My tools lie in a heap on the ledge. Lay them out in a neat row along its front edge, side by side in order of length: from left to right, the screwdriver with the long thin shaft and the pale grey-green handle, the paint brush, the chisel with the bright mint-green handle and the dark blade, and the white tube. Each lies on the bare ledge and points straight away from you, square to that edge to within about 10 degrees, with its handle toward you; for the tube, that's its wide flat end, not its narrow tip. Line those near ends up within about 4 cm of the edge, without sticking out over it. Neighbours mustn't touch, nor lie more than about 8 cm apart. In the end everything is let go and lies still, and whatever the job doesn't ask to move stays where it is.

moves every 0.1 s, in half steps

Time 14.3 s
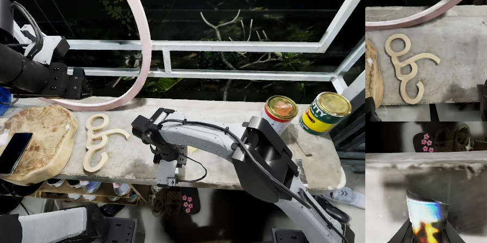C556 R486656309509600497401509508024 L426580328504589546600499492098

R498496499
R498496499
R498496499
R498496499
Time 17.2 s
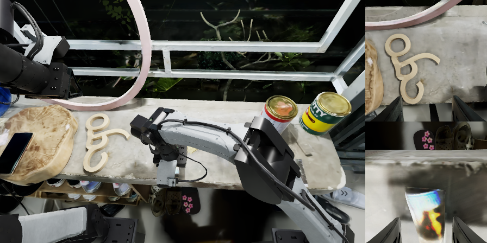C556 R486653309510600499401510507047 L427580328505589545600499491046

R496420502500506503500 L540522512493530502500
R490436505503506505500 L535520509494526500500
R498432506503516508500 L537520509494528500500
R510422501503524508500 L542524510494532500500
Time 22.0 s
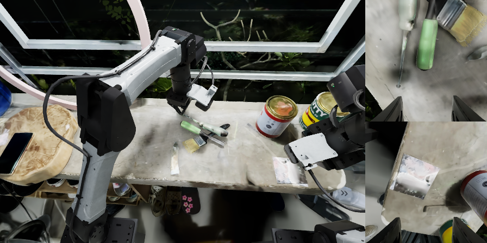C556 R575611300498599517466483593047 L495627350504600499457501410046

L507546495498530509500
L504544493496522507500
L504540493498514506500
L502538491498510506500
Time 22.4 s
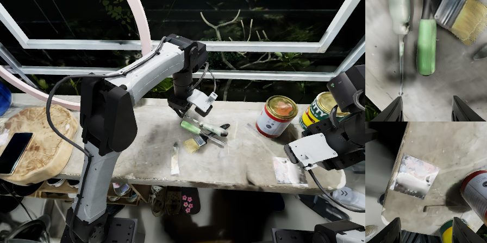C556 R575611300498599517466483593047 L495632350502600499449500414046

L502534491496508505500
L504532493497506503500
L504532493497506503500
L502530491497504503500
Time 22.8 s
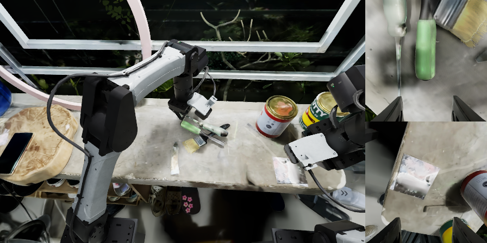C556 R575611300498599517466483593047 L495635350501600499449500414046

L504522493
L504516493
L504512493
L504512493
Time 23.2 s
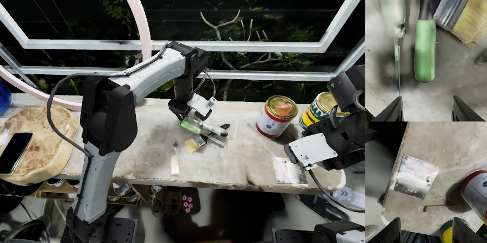C556 R575611300498599517466483593047 L495636350501600499449499414046

L504512493
L502510494
L503506497
L501506498
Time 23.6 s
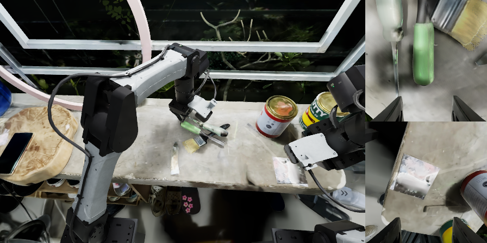C556 R575611300498599517466483593047 L495637349501600498447499415046

L500504500
L500504500
L500504500
hold
hold
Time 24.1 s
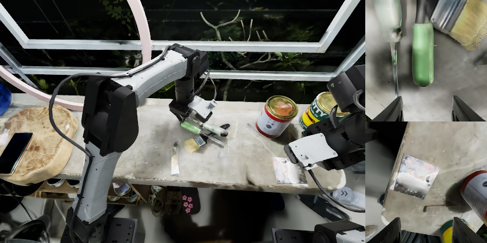C556 R575611300498599517466483593047 L495637349500600498447498415046

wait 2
L506528500500504500500
L511550499
L511562494497506500500
L507554492494506500500
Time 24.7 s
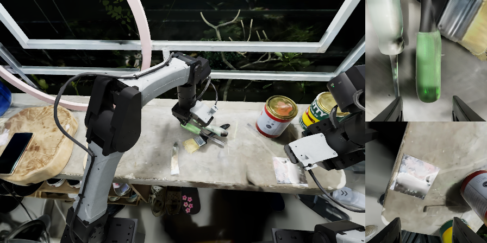C556 R575611300498599517466483593047 L497645350501600499445499416046

L502540494
L501530496
L501526496
L501522496
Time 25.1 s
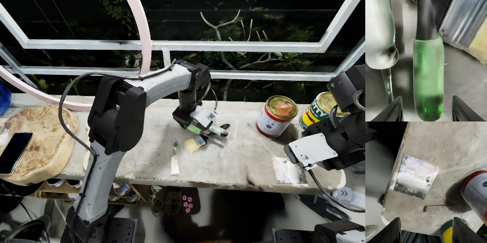C556 R575611300498599517466483593047 L497650350500600498444499417046

L500520494
L501518496
L503518497
L504518498
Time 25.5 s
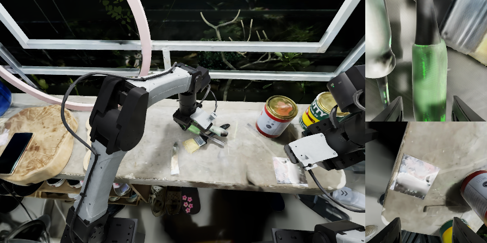C556 R575611300498599517466483593047 L498653350500600498444499417046

L503516497
L501510496
L501504496
L503502497
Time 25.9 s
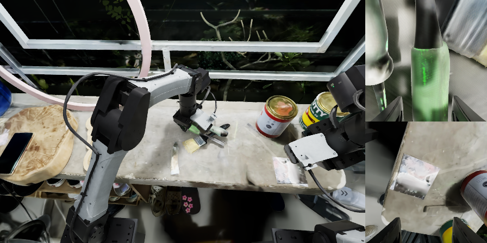C556 R575611300498599517466484593047 L498655350500600498444498417046

L503502497
L503502497
L503502497
L503502497
L503502497
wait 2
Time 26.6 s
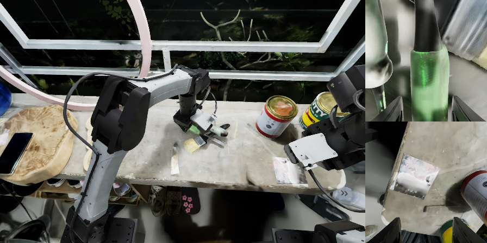C556 R575611300498599517466484593047 L498655349501600497444498417046

hold
hold
hold
L500500500500500500460
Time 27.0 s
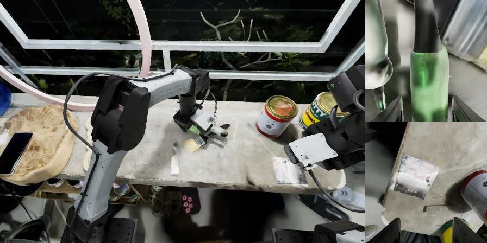C556 R575611300498599517466484593047 L498655349501600497444498417037

L500500500500500500460
L500498500500500500472
L500498500502500501472
L500498500500500500472
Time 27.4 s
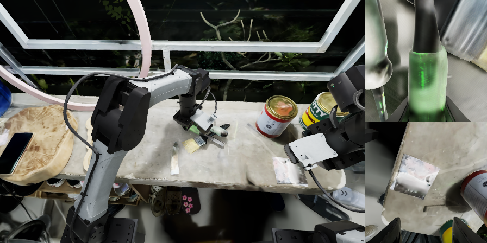C556 R575611300498599517466484593047 L498655349501600497444498417029

L500452500
L500404500
L506386508504486498490
L517386526515470492490
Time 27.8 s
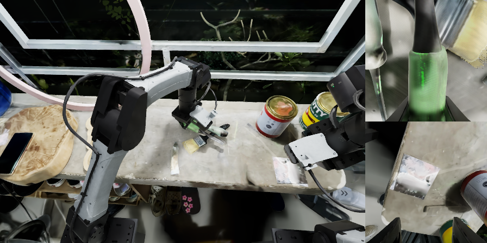C556 R575611300498599517466484593047 L497647347498600492446492416029

L508406512515456495490
L497418497514448496490
L491426486514442496490
L481432476514440496490
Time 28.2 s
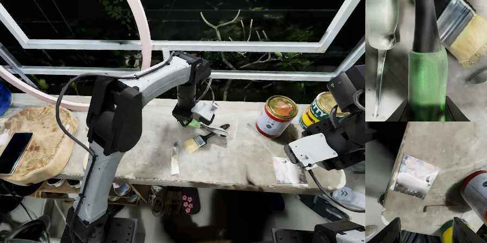C556 R575611300498599517466484593047 L495642345498600493467492406029

L477444469513440498490
L475454470513438498490
L477458469513438498490
L475458470514438499490
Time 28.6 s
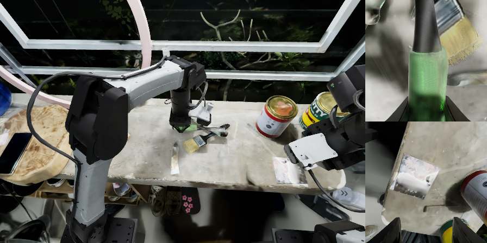C556 R575611300498599517466484593047 L491641338498600493494493400029

L475458470513438501490
L476460473513438501490
L474462475513438501490
L473462473514438499490
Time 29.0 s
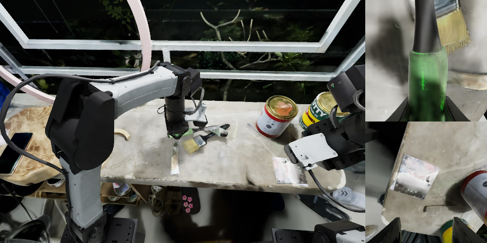C556 R575611300498599517466484593047 L487641332497600493519493402029

L474462472514438499490
L476464473514438499490
L476466473513438501490
L474468475513438501490
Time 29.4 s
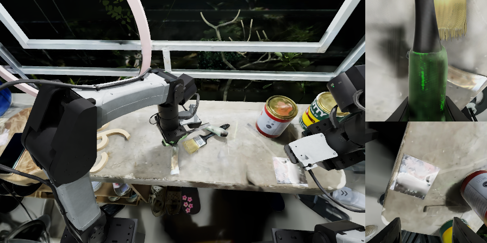C556 R575611300498599517466484593047 L483640325497600493550495413029

L474470475513438501490
L474470475513438501490
L474470475513438501490
L476472473511438499490
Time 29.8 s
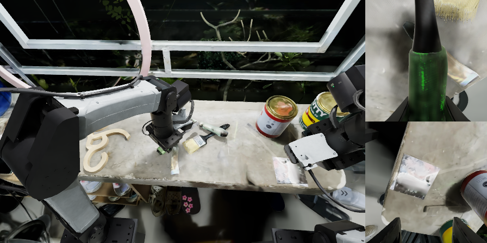C556 R575611300498599517466484593047 L478640318497600492572497431029

L476474473511438499490
L476474473511438499490
L477484477511436499490
L480492480511438499490
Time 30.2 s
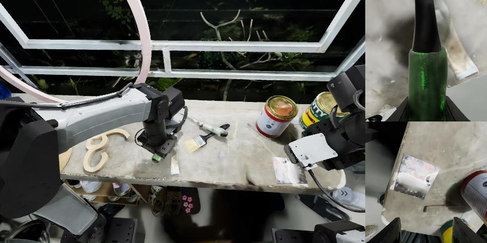C556 R575611300498599517466484593047 L474640312497600492589499454029

L486506488511438499490
L494514498510438501490
L499524504508444499490
L502526507508452499490
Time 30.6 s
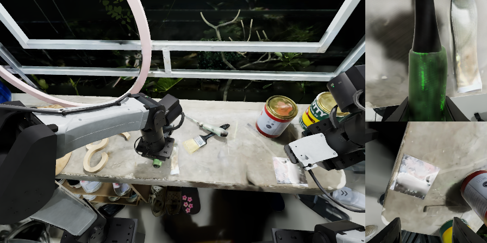C556 R575611300498599517466484593047 L473646311499600494598500480029

L499528504504460501490
L497518503502472501490
L497516503502482501490
L499512507504490501490
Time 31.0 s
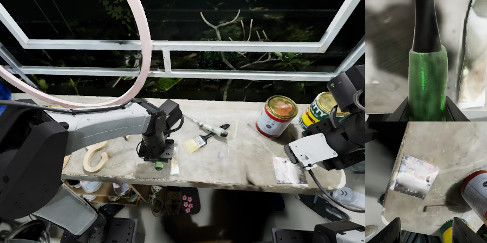C556 R575611300498599517466484593047 L473650311499600494600500492029

L498514506504492501490
L496514505504494501490
L496508505504496501490
L496506505
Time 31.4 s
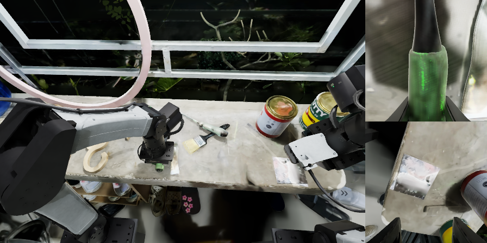C556 R575611300498599517466484593047 L473653311499600494600500493029

L496506505
L495508503
L495504503
L496498505
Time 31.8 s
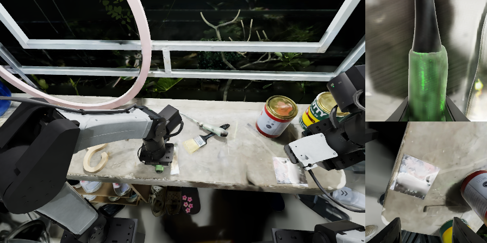C556 R575611300498599517466484593047 L472655310499600494600501493029

L498496509
L498494509
L498494509
L498494509
L499494507
L499494507
L499494507
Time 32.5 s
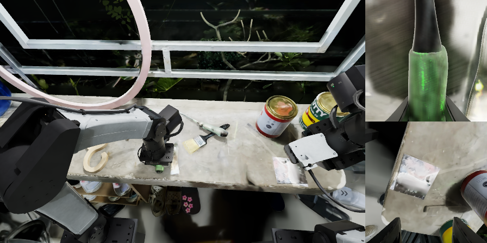C556 R575611300498599517466484593047 L472655310499600494600501494029

L499494504
L500494506
L499494504
L499494504
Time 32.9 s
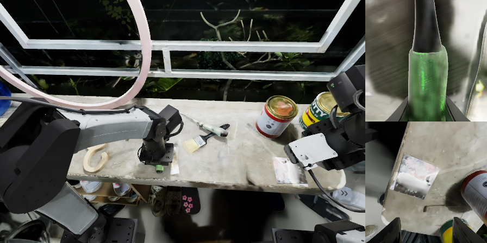C556 R575611300498599517466484593047 L472655310499600494600501494029

L499494504
L499496504
hold
hold
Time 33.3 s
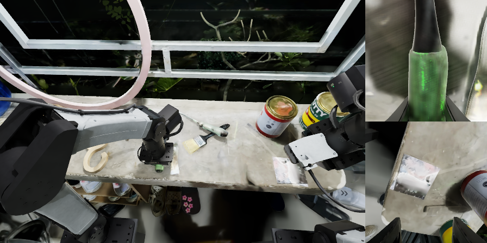C556 R575611300498599517466484593047 L472655311499600495600501494029

hold
L502500501500500500522
L502500501500500500522
L500500500500500500518
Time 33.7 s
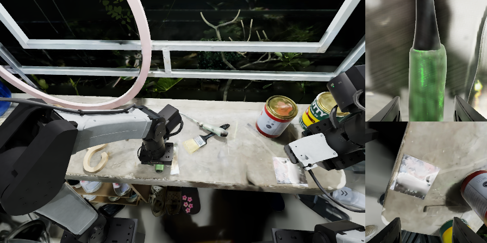C556 R575611300498599517466484593047 L472655311499600495600501494050

hold
hold
hold
L500458500
L500414500
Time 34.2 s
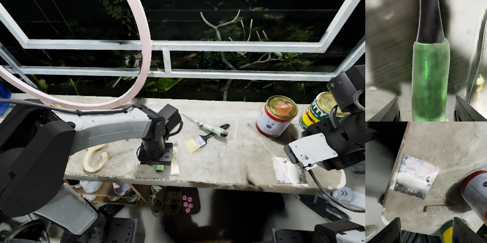C556 R575611300498599517466484593047 L471652309497600493600502494050

L514390515503486497500
L528390532505472494500
L538418542501460496500
L548440548495454496500
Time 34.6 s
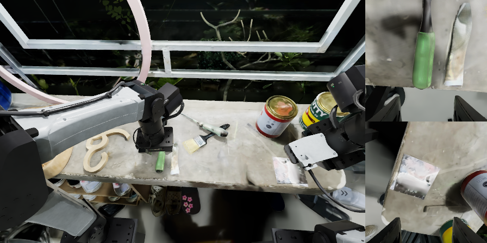C556 R575611300498599517466484593047 L475634314499600496600501506050

L542470537494464498500
L548496537490462499500
L552504541487458499500
L548506537489464498500
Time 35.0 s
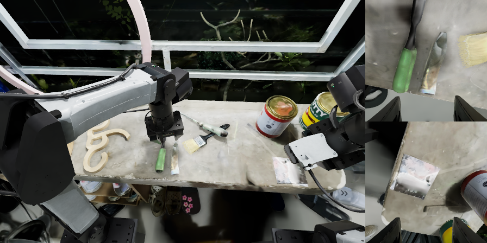C556 R575611300498599517466484593047 L482631323500600496597501525050

L549508538489462498500
L555508543487460497500
L549510538490466496500
L549512538488464495500
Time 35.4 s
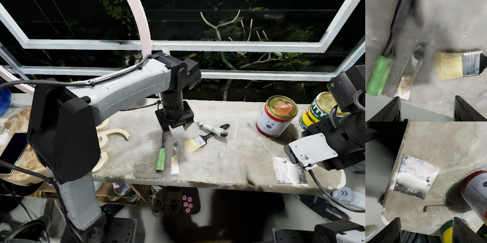C556 R575611300498599517466484593047 L489631330503600494591500541050

L554510542487460497500
L550510536490466496500
L550516536487464497500
L554514542487460497500
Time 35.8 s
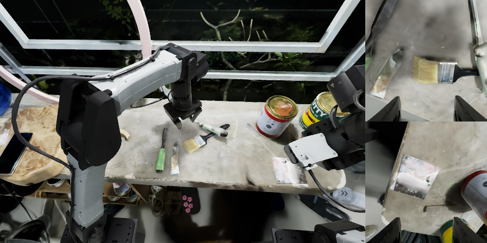C556 R575611300498599517466484593047 L496630338505600493583499556050

L549514538490466496500
L550520536487464497500
L553518539487460497500
L549520535488466495500
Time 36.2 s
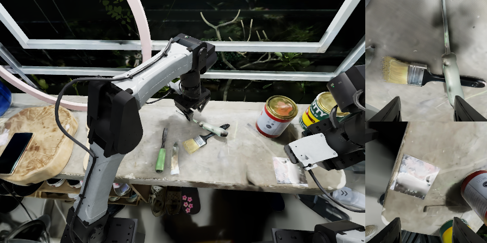C556 R575611300498599517466484593047 L504630346508599494572498570050

L544530528488468495500
L541532523490470494500
L540534522491470495500
L532534512490474496500
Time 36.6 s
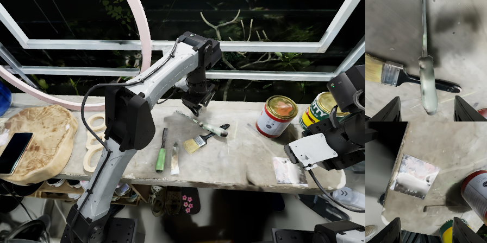C556 R575611300498599517466484593047 L509631352513599496561496579050

L523538501489484498500
L518542492489492501500
L513544488489496501500
L512546486487498502500
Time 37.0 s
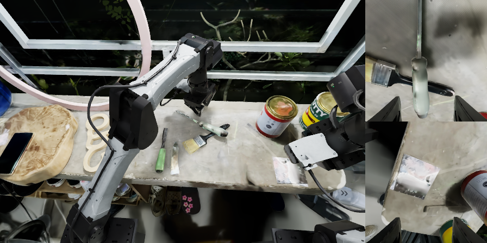C556 R575611300498599517466484593047 L511633353513599496557496582050

L510550482487500502500
L510554480486500504500
L509554478486500504500
L510542480487500502500
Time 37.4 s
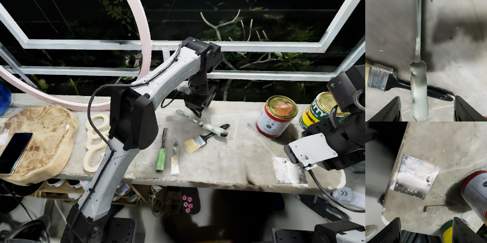C556 R575611300498599517466484593047 L511636354513599495556497583050

L510538480487500502500
L510532480487502502500
L510532480487502502500
L512532481487502502500
L512532484489502501500
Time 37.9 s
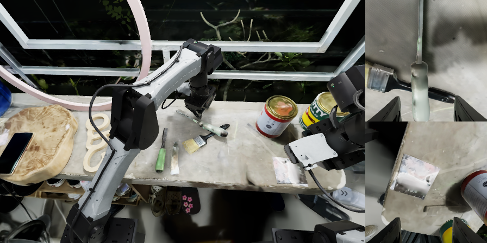C556 R575611300498599517466484593047 L511638353512599493556499583050

L510526485492502501500
L505510491
L501502496
hold
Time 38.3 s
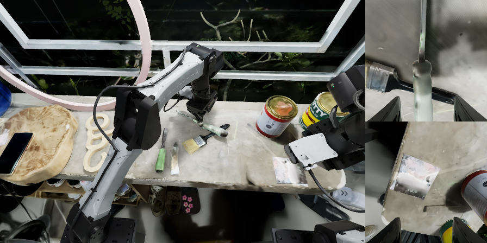C556 R575611300498599517466484593047 L513640351513599491557500582050

hold
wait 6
L502520489503500505500
L506536478505500510500
L504532471505502510500
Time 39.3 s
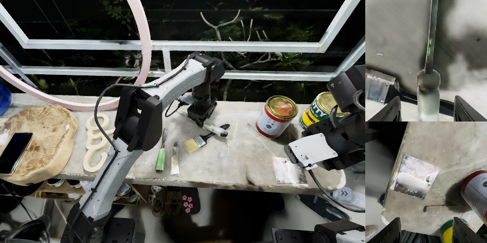C556 R575611300498599517466484593047 L513648348509599487557506582050

L506506484509502505500
L503488503513500501500
L501478511514498496500
L499478513514498496500
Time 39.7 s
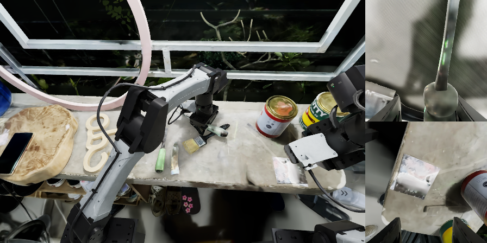C556 R575611300498599517466484593047 L514654346507599487557507582050

L501474511513500498500
L502478510511500496500
L504482511511500496500
L504488511510500498500
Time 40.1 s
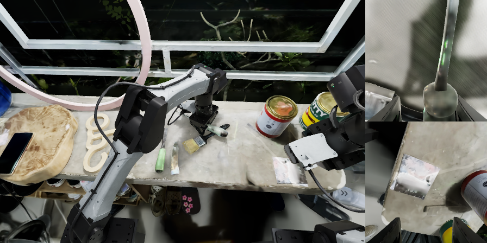C556 R575611300498599517466484593047 L514654346507599488557506582050

L504490511510500498500
L502490510508500499500
L502490510508500499500
L502490507508500499500
